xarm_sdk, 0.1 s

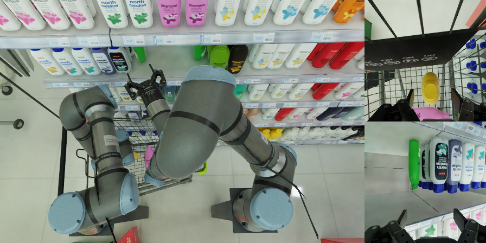R 504 118 206, 91 42 -2, -42 91 -1, 87. L 379 343 -536, -4 17 -99, 100 1 -3, 72. Camera -4 -48 948, 37 1 -93, -2 -100 -1
right.set_servo_cartesian([503.8, 118.2, 206.2, -138.0, 88.7, -113.1])
right.set_gripper_position(846)
left.set_servo_cartesian([378.8, 343.4, -536.1, -178.0, -9.6, 90.2])
left.set_gripper_position(703)

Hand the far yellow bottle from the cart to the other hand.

right.set_servo_cartesian([503.8, 118.2, 206.3, -136.2, 88.7, -111.3])
right.set_gripper_position(850)
left.set_servo_cartesian([376.7, 345.4, -550.6, -177.8, -9.6, 90.3])
left.set_gripper_position(704)
